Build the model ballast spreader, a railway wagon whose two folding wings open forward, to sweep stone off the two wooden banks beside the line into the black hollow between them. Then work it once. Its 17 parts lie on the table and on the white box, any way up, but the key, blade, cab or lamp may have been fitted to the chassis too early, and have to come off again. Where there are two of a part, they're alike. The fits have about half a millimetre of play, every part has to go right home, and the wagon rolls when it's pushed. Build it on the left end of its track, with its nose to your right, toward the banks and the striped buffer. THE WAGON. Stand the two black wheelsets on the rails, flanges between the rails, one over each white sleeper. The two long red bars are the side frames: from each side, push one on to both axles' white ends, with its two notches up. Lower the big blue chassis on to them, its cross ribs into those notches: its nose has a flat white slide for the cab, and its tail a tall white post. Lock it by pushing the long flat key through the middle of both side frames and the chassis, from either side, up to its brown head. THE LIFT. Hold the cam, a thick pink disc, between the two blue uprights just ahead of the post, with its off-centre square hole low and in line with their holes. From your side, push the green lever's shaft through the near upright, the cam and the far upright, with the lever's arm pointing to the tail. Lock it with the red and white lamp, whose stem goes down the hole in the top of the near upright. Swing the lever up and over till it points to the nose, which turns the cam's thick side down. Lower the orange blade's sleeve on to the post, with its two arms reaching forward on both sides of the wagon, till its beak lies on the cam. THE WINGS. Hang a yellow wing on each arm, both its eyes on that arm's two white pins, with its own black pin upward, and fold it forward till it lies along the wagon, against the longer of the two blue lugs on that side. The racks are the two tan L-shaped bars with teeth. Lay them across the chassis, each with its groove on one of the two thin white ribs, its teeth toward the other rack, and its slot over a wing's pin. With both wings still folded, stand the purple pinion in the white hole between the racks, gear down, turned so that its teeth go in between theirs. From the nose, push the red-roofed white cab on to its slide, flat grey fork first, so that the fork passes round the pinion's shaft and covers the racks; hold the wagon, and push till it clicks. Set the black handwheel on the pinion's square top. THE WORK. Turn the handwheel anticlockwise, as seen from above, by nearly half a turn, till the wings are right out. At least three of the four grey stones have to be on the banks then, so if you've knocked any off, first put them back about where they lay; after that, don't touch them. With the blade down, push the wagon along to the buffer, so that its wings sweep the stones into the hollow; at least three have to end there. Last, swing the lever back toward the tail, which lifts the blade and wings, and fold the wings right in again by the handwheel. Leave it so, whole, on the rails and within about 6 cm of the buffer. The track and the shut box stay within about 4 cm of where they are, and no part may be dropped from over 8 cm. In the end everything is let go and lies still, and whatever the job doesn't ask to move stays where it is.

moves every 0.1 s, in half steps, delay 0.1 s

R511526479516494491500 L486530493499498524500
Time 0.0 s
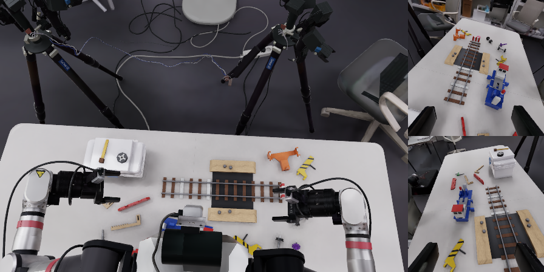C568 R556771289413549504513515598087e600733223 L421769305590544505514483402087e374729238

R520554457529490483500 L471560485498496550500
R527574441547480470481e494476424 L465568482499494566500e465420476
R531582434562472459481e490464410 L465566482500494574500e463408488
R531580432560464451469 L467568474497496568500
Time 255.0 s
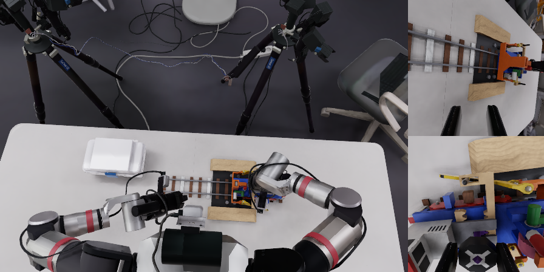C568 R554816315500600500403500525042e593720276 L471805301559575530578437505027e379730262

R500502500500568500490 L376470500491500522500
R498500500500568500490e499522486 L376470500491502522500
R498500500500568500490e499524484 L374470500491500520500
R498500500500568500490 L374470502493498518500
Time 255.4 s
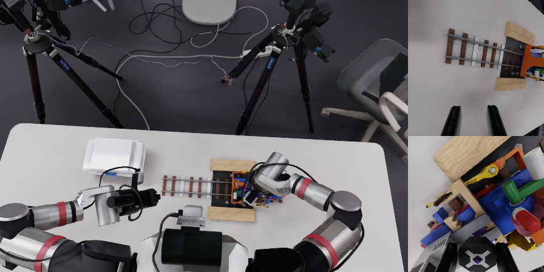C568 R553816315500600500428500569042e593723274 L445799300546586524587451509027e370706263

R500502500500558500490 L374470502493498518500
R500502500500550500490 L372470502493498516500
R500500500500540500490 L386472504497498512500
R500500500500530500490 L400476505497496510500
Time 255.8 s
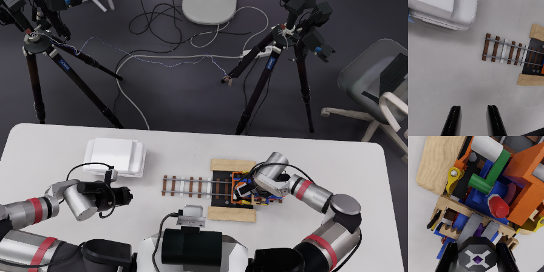C568 R553816315500600501463500593042e593726273 L419793300535592518592462511027e368686260

R500502500500516500490 L444488505498496504500
L482496505
hold
hold
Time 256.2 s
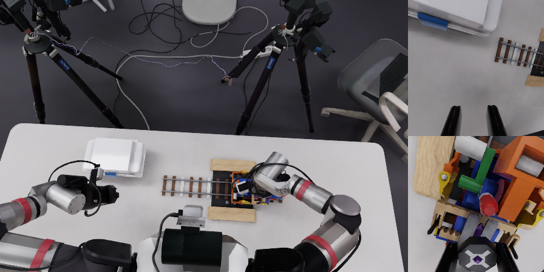C568 R553816315500600501472500596042e592726272 L409791300532593518593465512027e369680257

hold
R500500498500500500514
R500500498500500500513
R500500500500500500509
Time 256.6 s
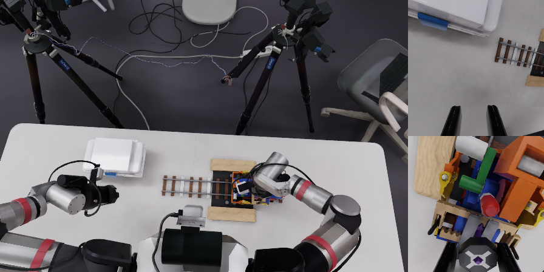C568 R553816315500600500472500596048e593726272 L409791300532593518593465513027e369680257

hold
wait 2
R502484502
R502470502
R502452504
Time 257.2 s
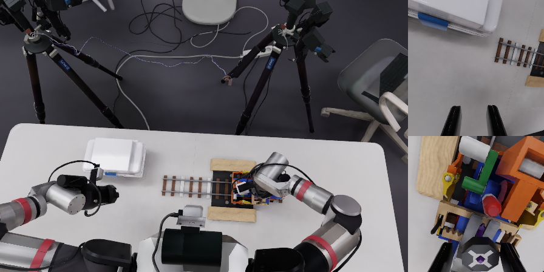C568 R553814315500600500472500596053e593725272 L409791300532593518593465513027e369680257

R500442502
R531448484502500504500
R560458465504500508500
R589460443506502510500
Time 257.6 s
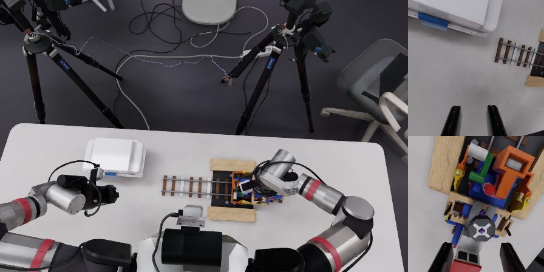C568 R557804313498600501472498596053e599717268 L409791300532593518593465513027e369680257

R595454439509500512500
R591456443506500510500
R578462450506502508500
R545480472
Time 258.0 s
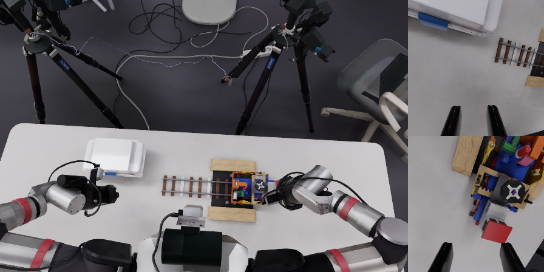C568 R575795301489599507472490596053e610699253 L409791300532593518593465513027e369680257

R516494491
hold
hold
hold
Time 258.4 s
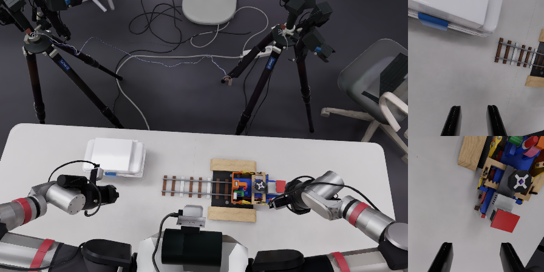C568 R579794299489599508473490596053e611692250 L409791300532593518593465513027e369680257

hold
hold
hold
hold
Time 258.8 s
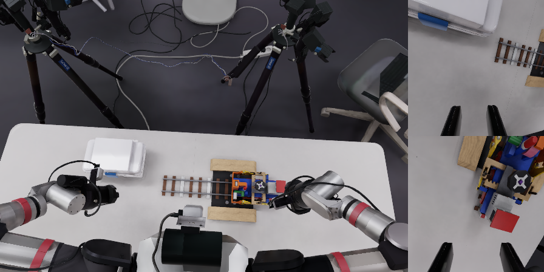C568 R579794299489599508473489596053e611692250 L409791300532593518593465513027e369680257

hold
hold
hold
hold
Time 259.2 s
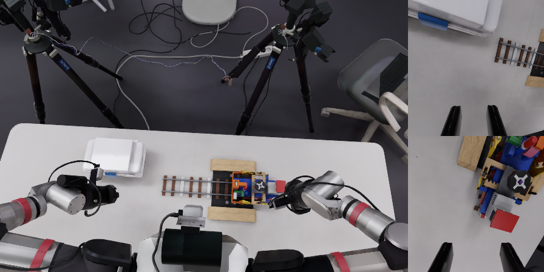C568 R578794299489599508473489596053e611692250 L409791300532593518593465513027e369680257

hold
hold
hold
hold
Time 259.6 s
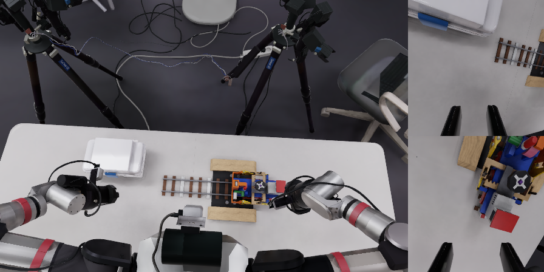C568 R578794299489599508473489596053e611692250 L409791300532593518593465513027e369680257

done
